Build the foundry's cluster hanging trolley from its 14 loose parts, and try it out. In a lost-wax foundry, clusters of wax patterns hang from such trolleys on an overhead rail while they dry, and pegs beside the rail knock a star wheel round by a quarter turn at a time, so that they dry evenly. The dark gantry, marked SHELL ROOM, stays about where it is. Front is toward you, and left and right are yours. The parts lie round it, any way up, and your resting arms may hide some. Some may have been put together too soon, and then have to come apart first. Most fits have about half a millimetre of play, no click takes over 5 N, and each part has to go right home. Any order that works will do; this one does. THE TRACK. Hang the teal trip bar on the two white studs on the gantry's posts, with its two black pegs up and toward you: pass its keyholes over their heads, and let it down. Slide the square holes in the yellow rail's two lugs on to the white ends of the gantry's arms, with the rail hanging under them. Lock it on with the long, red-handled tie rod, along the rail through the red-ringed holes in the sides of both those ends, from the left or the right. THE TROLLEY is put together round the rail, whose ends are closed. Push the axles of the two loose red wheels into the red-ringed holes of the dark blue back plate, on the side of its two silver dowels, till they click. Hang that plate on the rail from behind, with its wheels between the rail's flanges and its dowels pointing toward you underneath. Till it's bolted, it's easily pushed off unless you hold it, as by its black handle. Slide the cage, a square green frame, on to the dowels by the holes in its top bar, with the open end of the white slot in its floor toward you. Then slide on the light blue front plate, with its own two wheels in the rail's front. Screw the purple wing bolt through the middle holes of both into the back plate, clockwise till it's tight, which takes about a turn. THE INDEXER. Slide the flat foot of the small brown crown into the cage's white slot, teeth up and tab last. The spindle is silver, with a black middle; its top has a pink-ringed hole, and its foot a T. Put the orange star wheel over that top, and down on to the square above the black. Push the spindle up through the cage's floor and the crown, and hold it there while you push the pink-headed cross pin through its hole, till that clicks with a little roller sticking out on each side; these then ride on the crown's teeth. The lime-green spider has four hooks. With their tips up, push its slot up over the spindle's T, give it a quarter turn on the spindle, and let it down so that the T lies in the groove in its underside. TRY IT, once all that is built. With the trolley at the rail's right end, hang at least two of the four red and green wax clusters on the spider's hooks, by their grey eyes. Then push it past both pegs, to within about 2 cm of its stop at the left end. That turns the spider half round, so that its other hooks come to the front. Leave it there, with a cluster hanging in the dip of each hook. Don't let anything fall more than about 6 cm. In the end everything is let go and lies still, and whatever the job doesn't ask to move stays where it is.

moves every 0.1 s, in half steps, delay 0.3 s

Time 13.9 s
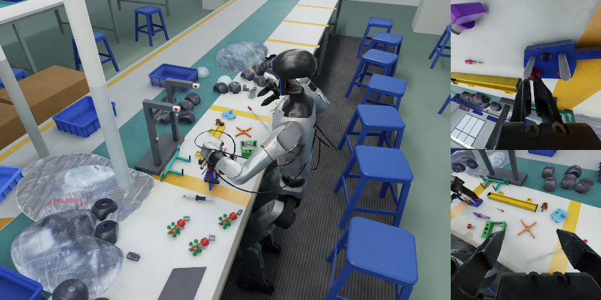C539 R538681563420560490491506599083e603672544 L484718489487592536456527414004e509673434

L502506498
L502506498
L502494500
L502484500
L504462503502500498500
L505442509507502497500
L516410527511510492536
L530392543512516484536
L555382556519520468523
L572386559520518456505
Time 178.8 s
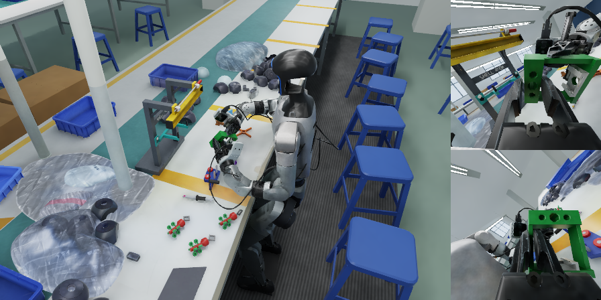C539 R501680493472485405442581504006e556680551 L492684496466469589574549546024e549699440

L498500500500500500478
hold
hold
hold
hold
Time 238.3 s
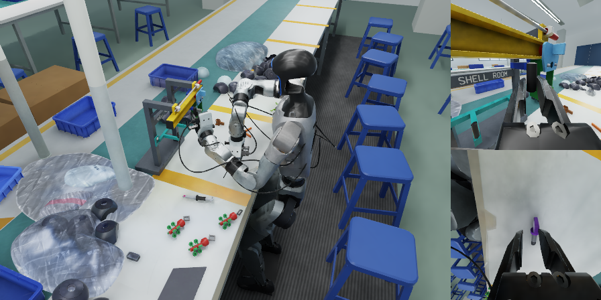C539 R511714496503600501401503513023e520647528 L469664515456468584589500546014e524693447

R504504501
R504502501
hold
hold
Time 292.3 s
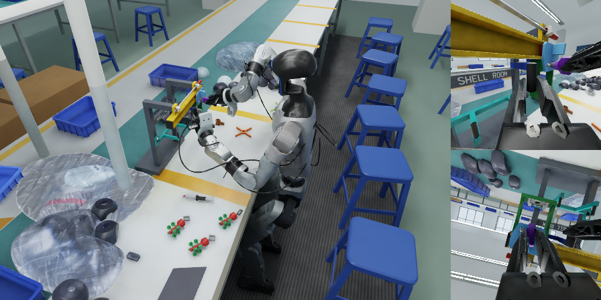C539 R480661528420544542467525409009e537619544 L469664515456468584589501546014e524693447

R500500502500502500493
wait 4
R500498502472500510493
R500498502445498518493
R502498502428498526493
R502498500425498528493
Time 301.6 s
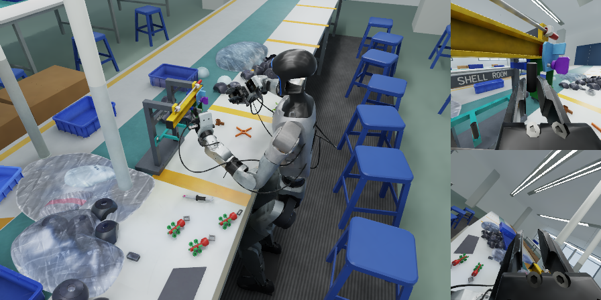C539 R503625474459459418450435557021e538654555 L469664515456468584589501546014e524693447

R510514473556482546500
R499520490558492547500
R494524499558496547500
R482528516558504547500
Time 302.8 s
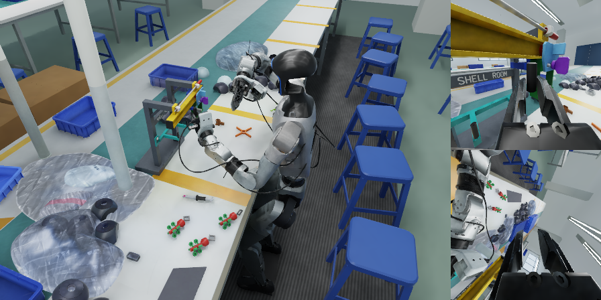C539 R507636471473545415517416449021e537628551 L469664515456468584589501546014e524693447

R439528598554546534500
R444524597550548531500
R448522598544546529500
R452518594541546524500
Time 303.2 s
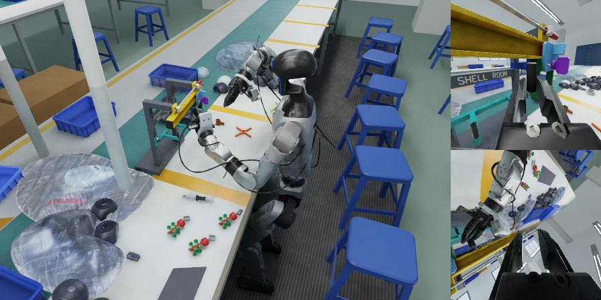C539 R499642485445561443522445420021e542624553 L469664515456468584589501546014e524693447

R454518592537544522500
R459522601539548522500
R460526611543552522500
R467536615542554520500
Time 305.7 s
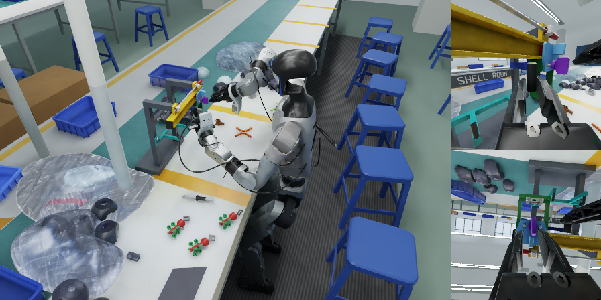C539 R484659527419547534467510406021e541626553 L469664515456468584589501546014e524693447

R479504505e495490491
R488500502
R496502501
R498498498498500502479
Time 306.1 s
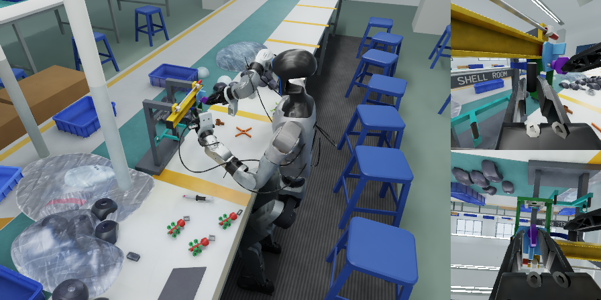C539 R480662528418547534467509406021e540627552 L469664515456468584589501546014e524693447

R499496496498500502479
R500494502500502500490
R499494504502504500493
R499494504502504502493
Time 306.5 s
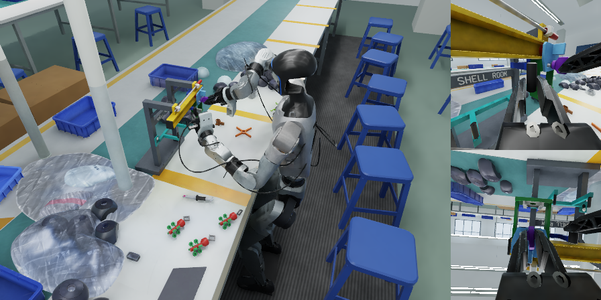C539 R479663528418547532468508406009e539626552 L469664515456468584589501546014e524693447

R499494504500504502493
R499496504
R499496504
R499496504
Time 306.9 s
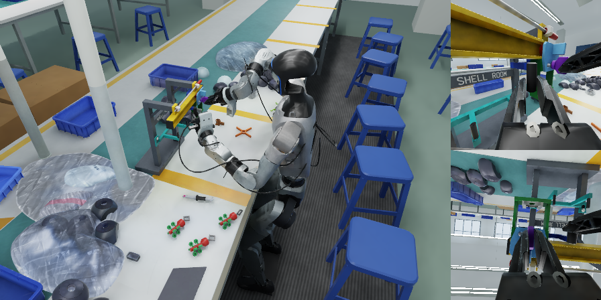C539 R479662528418548533468509406007e539626551 L469664515457468584589501546014e524693447

R499496504
R499496504
R499496504
R499496504
R499498504
R499498504
R498498502478500509494
R498500500457500516494
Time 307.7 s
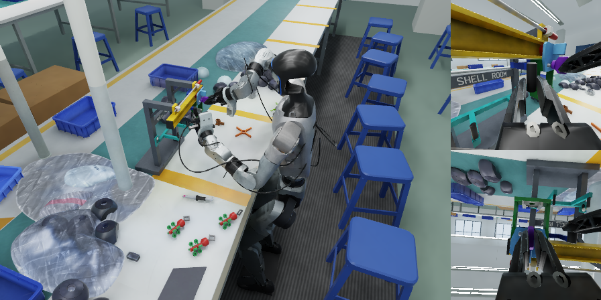C539 R479662528419548533467509406007e539626552 L469664515457468584589501546014e524693447

R496498497440498524494
R496498497436498525494
R498498498433498527494
R498496498432500526494
R498496500432500526494
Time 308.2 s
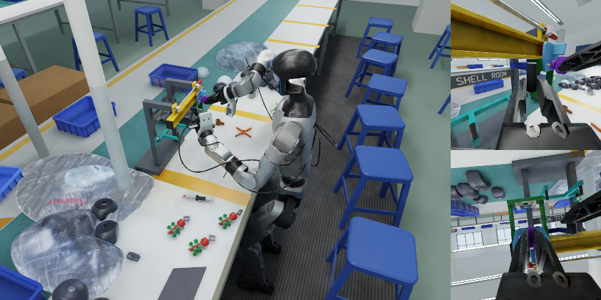C539 R479662527414547520468482407007e543629556 L469664515457468584589501546014e524693447

R498496500430500524494
R498494502430498524494
R500494502430500524494
R500494502428500526494
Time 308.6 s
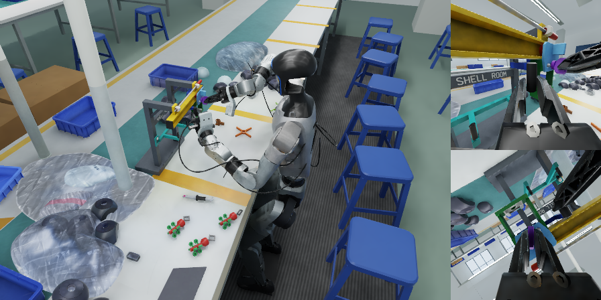C539 R478662527407537499476438425007e549637561 L469664515457468584589501546014e524693447

R500496502428500526494
R499496504436500523494
R499498504445500518494
R499498504451502515494
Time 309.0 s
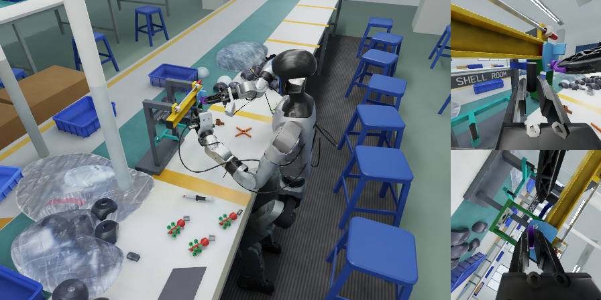C539 R478661526403522486487413453007e553642563 L469664515457468584589501546014e524693447

R499498504454502514494
R499500504456502514494
R499500504457500516494
R499500504457500516494
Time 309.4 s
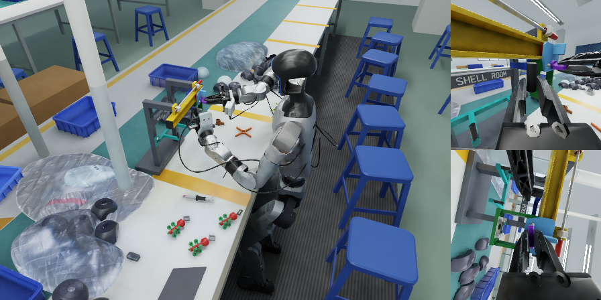C539 R478660526402505481498401487007e555649564 L469664515457468584589501546014e524693447

R501502504458500514494
R501502506456502514494
R501502506456502514494
R501504506456502514494
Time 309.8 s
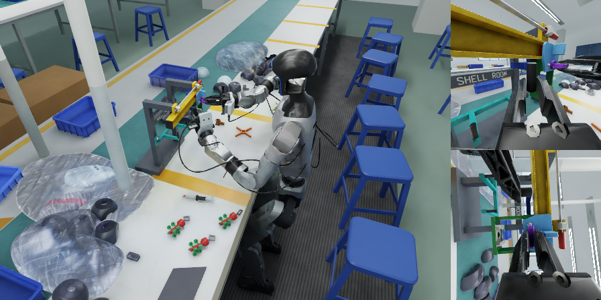C539 R477660526402493480505400508007e556654564 L469664515456468584589500546014e524693447

R503504507456502514494
R503504507456502514494
R503506507456502514494
R500500500500500500493
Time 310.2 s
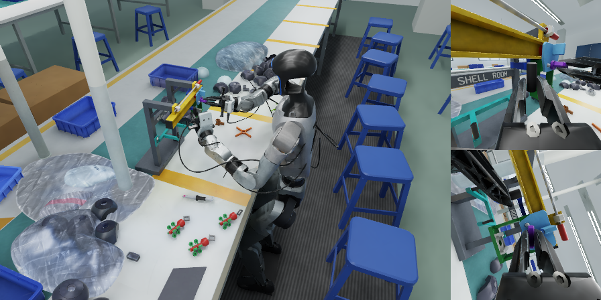C539 R477659526404479483514407535007e556661563 L468664515456468584588501547014e524693447

R500500500500500500493
R504502501 L504502501
R506500501491502505494
R508500501493502503493 L504502503
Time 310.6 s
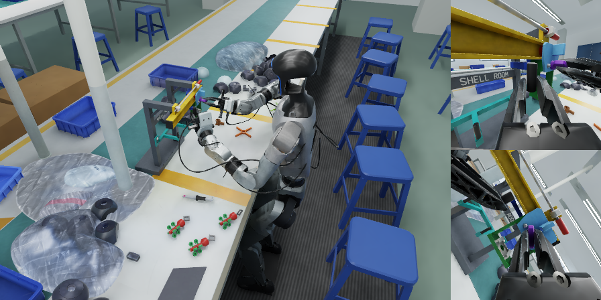C539 R477659526405474484517412544007e556665561 L468664515456468584588501547014e524693447

R508500501493502503494 L504502503
R508500501493502503516 L504502501
R508500501493502503516 L504502503
R506498499496502501512
R508488487493496505500
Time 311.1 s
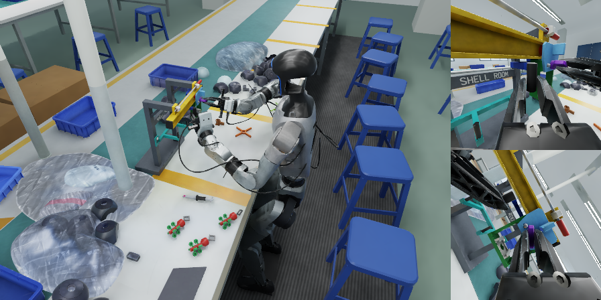C539 R477659526405475484516411543008e556664562 L468664515456468584588501547014e524693447

R508488487493496505500
R505492491495498505500
R503494494
R503498496
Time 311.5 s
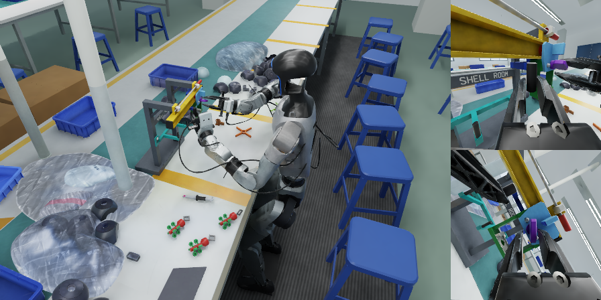C539 R477660528404476487516411543021e557664562 L468664515456468584588501547014e524693447

hold
hold
hold
hold
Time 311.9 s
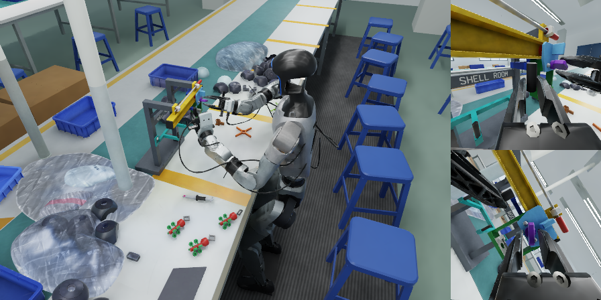C539 R477659527404474486517413545021e557664562 L468664515456468584588501547014e524693447

hold
R516506502498500500500
R532512505496502499500
R539516508491502495500
R535514507487502492500
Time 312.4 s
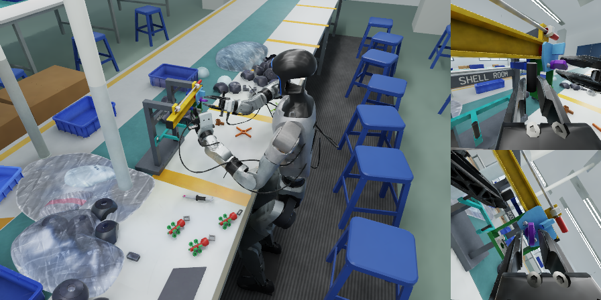C539 R478660527404474487518413545021e557664562 L468664515456468584588501547014e524693447

R523516509482502485500
R513520508479502479500
R506526511475502474500
R506534513474502468500
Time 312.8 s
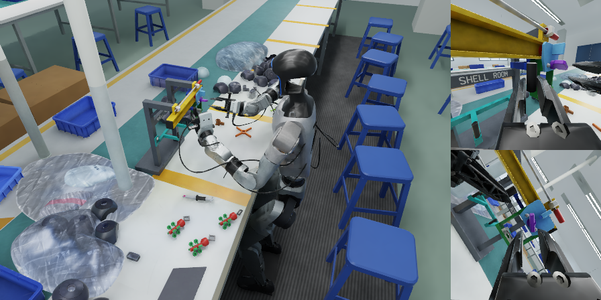C539 R484663529403477490515414549021e562664563 L468664515456468584588501547014e524693447

R511544520468500459500
R515552522462498452500
R522564527453496445500
R528568530448494442500
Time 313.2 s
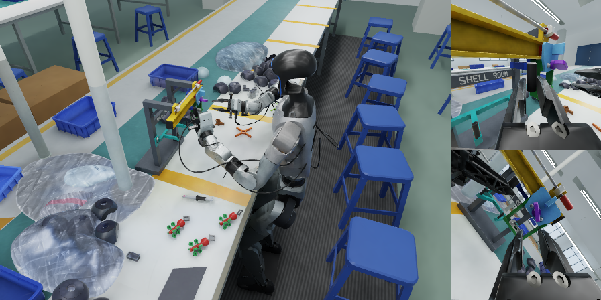C539 R485667531401491494504420560021e565663563 L468664515456468584588501547014e524693447

R540578542446492440500e544430506
R548580547446490440500e536430501
R561582555455486445500
R570582561463484450500
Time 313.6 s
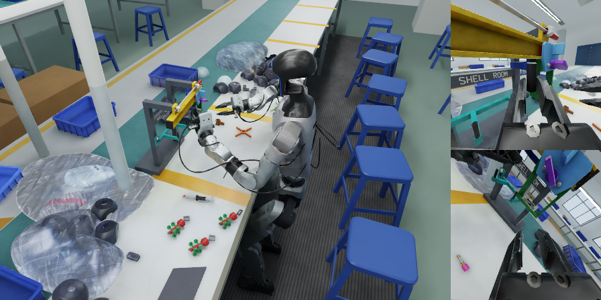C539 R491680537403523491478440577021e572656565 L468664515456468584588501547014e524693447

R579576566478482456500
R587572569490480460500
R599574569500482456500
R605574570507484451500
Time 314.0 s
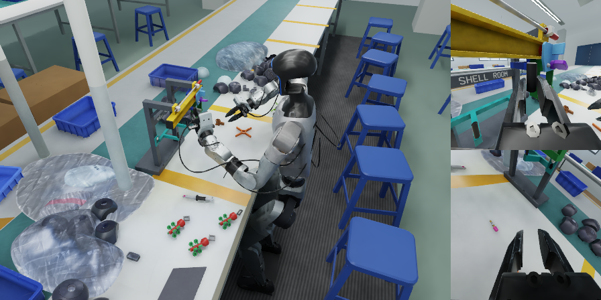C539 R503696546418552474455471584021e578646565 L468664515456468584588501547014e524693447

R604570564508488445500
R603568559507492440500
R584554548508498447500
R566540536506502456500
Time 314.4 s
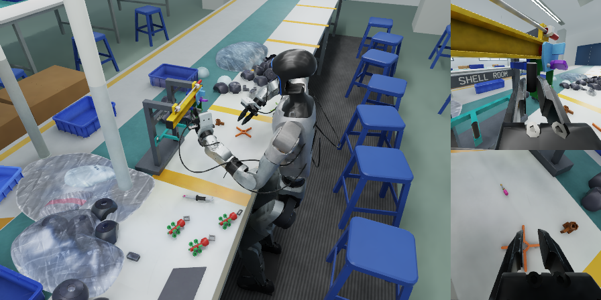C539 R521710557441573464438488577021e580644564 L468664515456468584588501547014e524693447

R540522520502502474500
R522512513500504486500
R513506508501504494500
R509504507
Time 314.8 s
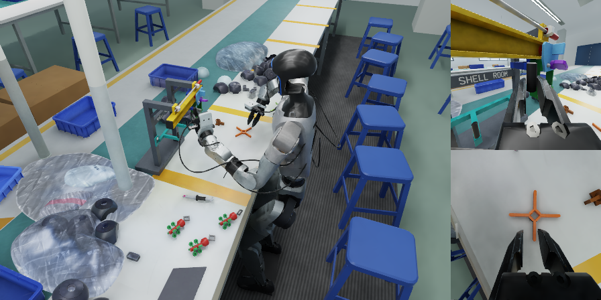C539 R530716562461585466434500575021e579644564 L468664515456468584588501547014e524693447

R509504507
R509504507
R507502505
R505502505
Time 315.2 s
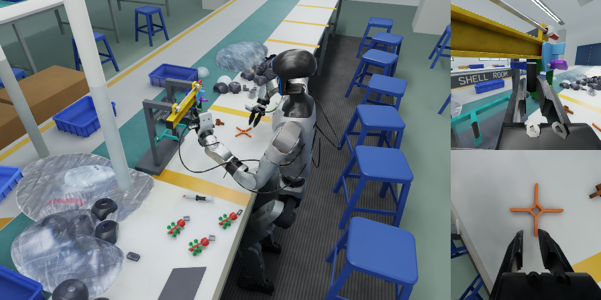C539 R532717563463587466434502575021e579644564 L468664515456468584588501547014e524693447

R501500504
hold
hold
hold
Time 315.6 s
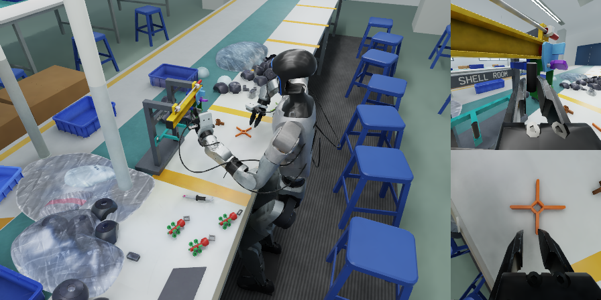C539 R533717564464587467435502576021e579644564 L468664515456468584588501547014e524693447

R488504502500500498500
R477510505503502496500
R477522503
R488530500505500495500
R494528497
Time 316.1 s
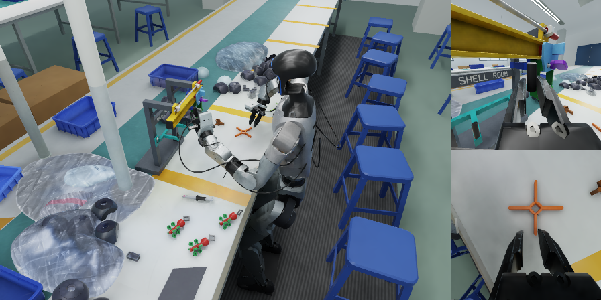C539 R531717564464587467435502576021e579645564 L468664515456468584588501547014e524693447

R496522497
R498514498
R498506500
R498502502502498500479
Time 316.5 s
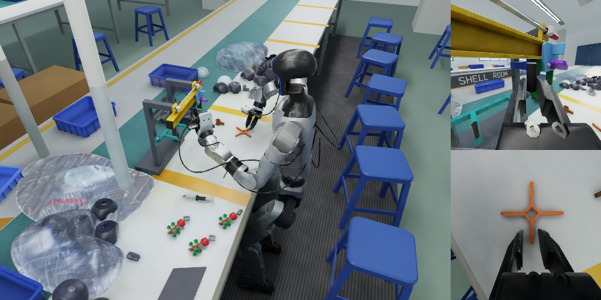C539 R528721563465588467436503577021e577650565 L468664515456468584588501547014e524693447

R498500500502498500479
R498500500502498500490
hold
hold
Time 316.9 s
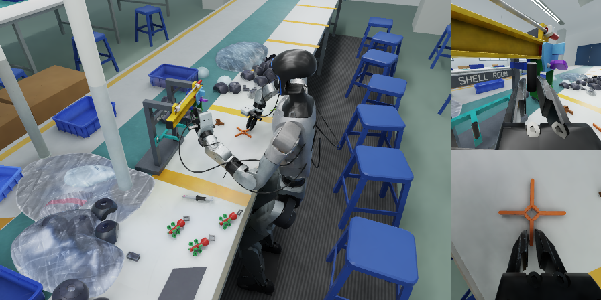C539 R528723563465588468436503577008e577651565 L468664515456468584588501547014e524693447

hold
hold
hold
hold
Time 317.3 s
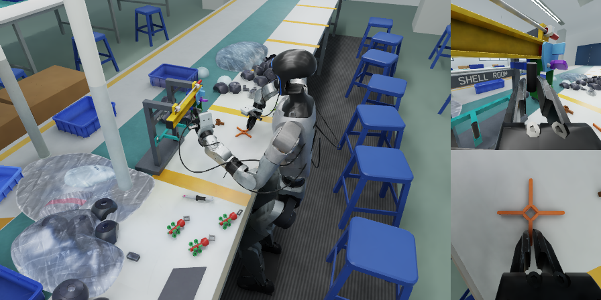C539 R528723563466588469436502577005e577651565 L468664515456468584588501547014e524693447

hold
R500486500
R498470498
R484458471490506511496
R464454444481514519496
R442468411472520526496
R427478392467522530496
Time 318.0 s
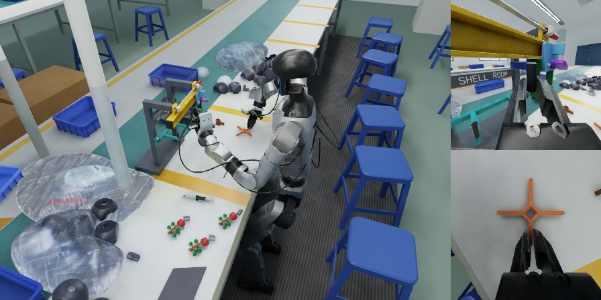C539 R529720564466589470436501576005e577649565 L468664515456468584588501547014e524693447

R431488379466520523496
R435484377469516518496
R444482373475508508496
R454486368478504501496
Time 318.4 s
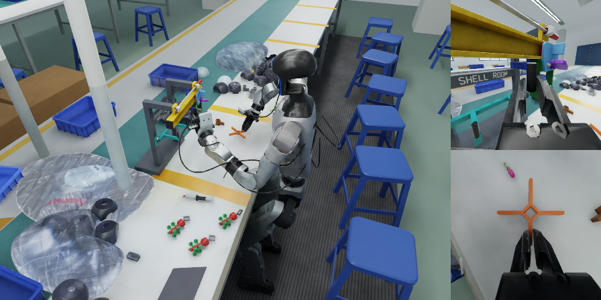C539 R519716550451579463444504583005e577650565 L468664515456468584588501547014e524693447

R474490361485496492496
R487492355490490484496
R508498358509478477496
R525506366526470471496
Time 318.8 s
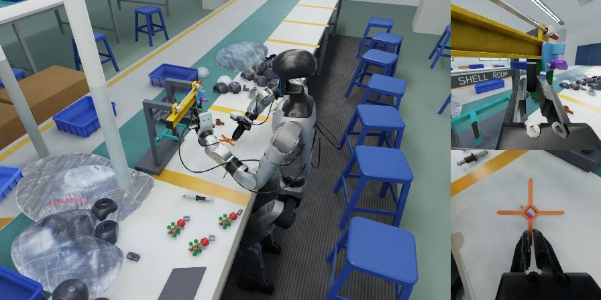C539 R508713528443569456448511585005e571660564 L468664515456468584588501547014e524693447

R539526413542464472496
R543540456548466475496e401498455
R531552494535480483496
R523554497516490488496
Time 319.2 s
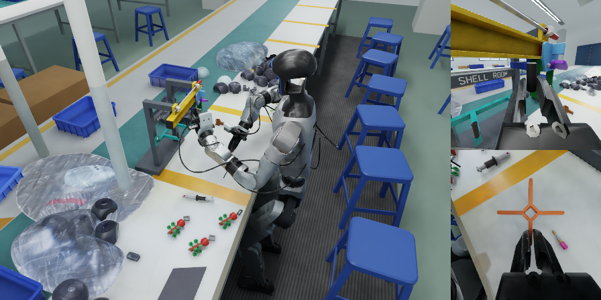C539 R506711502457579456437509577005e553669558 L468664515456468584588501547014e524693447

R512538498503496494496
R501514492
R499498490
R500496488
